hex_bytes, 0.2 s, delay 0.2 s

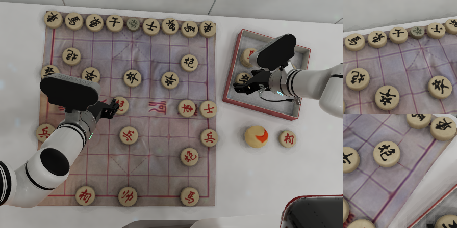R 298 839 241, -21 93 29, 81 0 59, 56. L -78 793 167, 13 86 49, 97 0 -25, 57. Camera 870, 11 98 17, 99 -11 0

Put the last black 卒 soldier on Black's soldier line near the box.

7EF7FE83180080080012F800800800800800800129
